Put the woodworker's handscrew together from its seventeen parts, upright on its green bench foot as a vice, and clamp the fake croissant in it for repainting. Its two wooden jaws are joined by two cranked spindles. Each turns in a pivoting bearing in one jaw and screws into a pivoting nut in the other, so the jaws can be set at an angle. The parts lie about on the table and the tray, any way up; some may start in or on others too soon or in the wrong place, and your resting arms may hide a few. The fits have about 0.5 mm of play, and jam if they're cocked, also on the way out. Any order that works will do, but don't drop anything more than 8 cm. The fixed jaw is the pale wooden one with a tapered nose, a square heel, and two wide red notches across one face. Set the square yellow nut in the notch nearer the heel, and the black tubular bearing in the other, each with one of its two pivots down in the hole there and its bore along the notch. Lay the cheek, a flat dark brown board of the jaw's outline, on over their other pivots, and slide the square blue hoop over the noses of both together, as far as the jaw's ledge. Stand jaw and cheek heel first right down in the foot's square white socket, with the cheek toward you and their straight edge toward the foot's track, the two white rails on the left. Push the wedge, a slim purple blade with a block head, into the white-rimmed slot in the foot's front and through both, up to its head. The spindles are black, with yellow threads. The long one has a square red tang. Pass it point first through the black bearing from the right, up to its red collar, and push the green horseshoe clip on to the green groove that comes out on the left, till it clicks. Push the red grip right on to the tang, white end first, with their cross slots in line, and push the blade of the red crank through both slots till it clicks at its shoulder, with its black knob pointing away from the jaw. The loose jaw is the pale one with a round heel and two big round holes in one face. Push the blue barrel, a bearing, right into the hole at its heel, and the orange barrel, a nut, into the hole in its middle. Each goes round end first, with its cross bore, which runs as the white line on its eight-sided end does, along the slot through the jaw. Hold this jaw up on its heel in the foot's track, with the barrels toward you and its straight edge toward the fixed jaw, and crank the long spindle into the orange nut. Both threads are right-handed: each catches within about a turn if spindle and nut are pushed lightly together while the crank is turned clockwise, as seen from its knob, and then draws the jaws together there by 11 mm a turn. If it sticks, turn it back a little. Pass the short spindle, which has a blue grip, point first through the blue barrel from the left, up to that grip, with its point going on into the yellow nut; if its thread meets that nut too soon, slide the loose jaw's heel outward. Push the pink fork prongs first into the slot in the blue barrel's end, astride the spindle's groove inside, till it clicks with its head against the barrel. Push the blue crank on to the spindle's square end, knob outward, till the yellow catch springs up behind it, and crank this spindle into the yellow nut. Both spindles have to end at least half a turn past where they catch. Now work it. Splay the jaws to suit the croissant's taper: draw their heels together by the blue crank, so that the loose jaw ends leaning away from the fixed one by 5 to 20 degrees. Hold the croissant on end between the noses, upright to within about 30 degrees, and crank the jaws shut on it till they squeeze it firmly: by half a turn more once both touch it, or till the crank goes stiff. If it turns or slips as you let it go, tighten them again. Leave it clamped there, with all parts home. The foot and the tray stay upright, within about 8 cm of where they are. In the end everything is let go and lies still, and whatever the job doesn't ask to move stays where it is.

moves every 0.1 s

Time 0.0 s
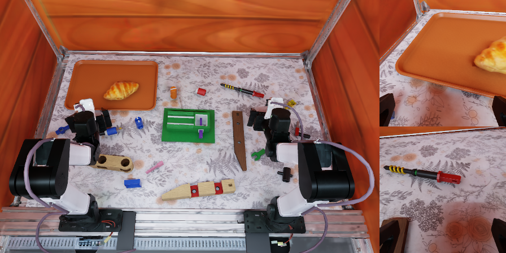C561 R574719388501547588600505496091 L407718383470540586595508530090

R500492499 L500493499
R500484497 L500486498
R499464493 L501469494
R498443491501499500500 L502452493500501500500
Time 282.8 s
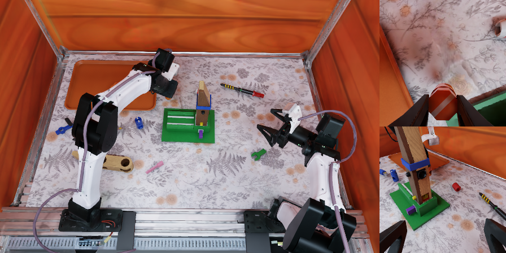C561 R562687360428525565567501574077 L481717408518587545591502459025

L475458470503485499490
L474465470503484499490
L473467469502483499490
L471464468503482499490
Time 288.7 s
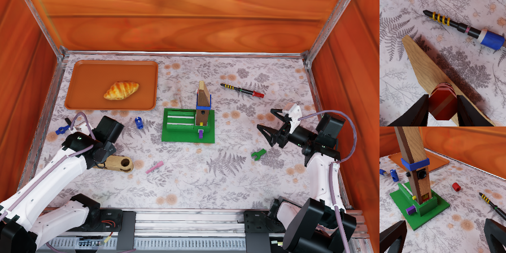C561 R562687360428525565567501574077 L423710339466585539578502563025

L502513497
L502511498
L502510499
L502510499
L503510499
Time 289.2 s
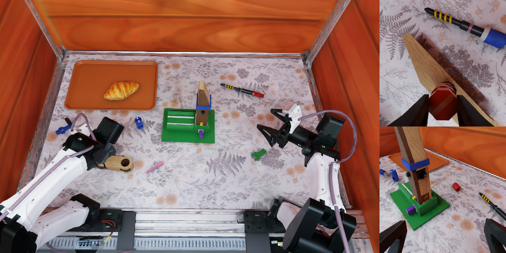C561 R562687360428525565567501574077 L422711338465586538578503563025

L503508499
L503504501
L503502501
L502501501
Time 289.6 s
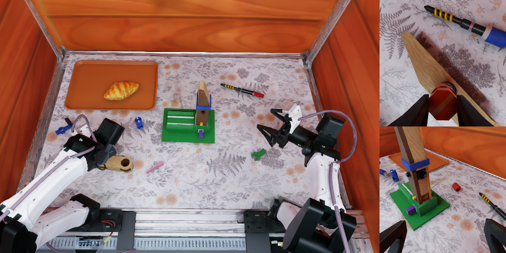C561 R562687360428525565567501574077 L422712338466585539577502563025

L502502500
L501502499
hold
hold
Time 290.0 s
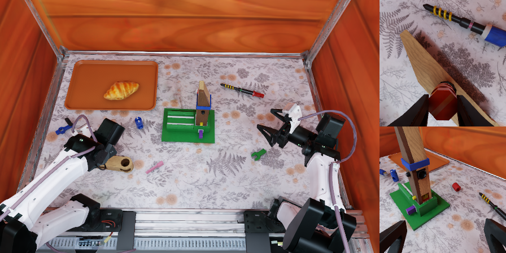C561 R562687360428525565567501574077 L423713338466586539577502563025

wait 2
L501502500
L501505501499501500490
L502508501
L501506501
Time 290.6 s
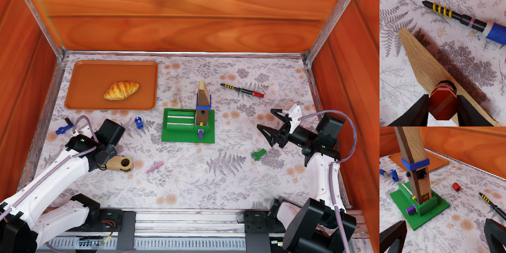C561 R562687360428525565567501574077 L423714338466586537578503563025

L501503502
L501500502
L501499502
hold
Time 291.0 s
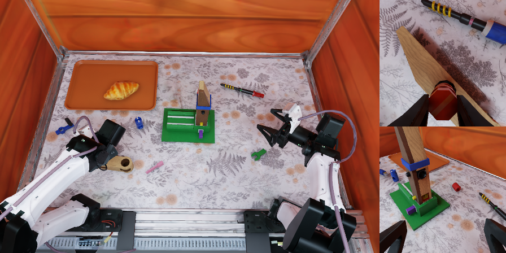C561 R562687360428525565567501574077 L423715338467586538578503563025

hold
L500502501501501500490
L500505501
L500508500
L500507500
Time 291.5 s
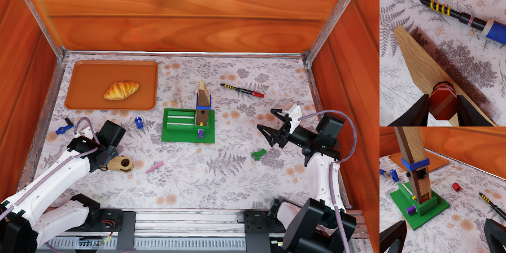C561 R562687360428525565567501574077 L423716338467586538578502563025

L500505499
L500502500
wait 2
L500503499
L500506499
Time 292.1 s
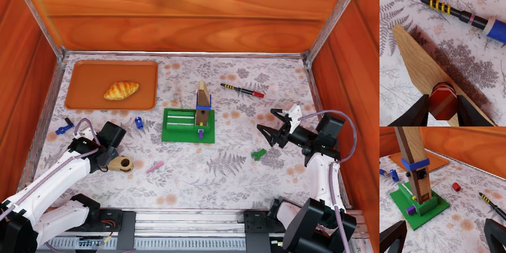C561 R562687360428525565567501574077 L423717338467586539578502563025

L500508499
L500509500
L501508500
L501508500
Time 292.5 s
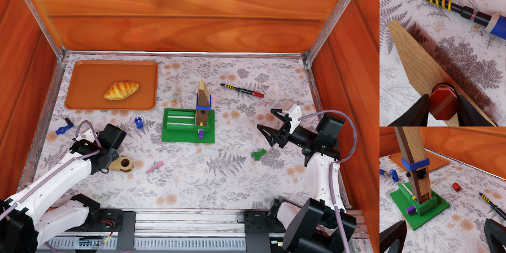C561 R562687360428525565567501574077 L423720338467586539578502563025

L501508500
L500508500
L500508501
L500508501
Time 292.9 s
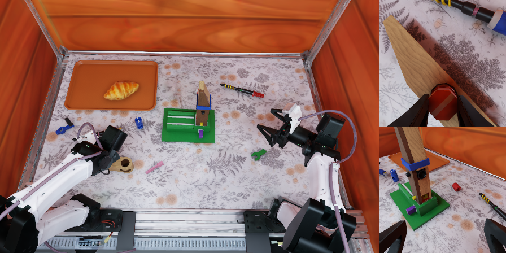C561 R562687360428525565567501574077 L423723338467586539578502563025

L500507501
L500508501
L500508500
L500506500
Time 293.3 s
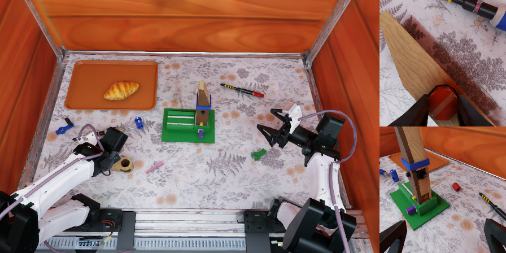C561 R562687360428525565567501574077 L423725338467586538578502563025

L500503500
L500503500
L500503501
L500503500
L500503500
L500503500
L500503500
L500503500500501500528
L500503500500501500528
L500503500500501500524
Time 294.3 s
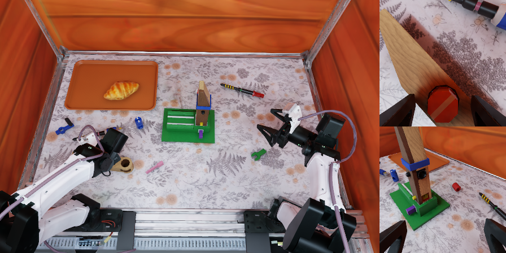C561 R562687360428525565567501574077 L423726338467586539578501563051

hold
hold
hold
hold
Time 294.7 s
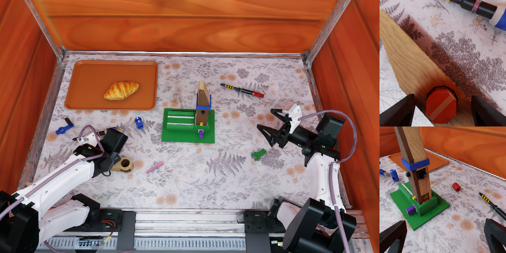C561 R562687360428525565567501574077 L423726338467586540578501562052

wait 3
L501495497
L503490495
L509480495
L514470496500500499500
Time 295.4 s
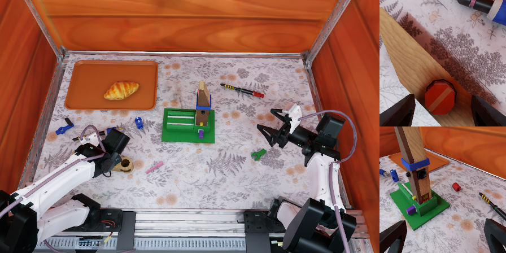C561 R562687360428525565567501574077 L426724338468586539580502560052

L519466508499501498507
L520470517496501498507
L516481516494501498500
L518486520493503497500
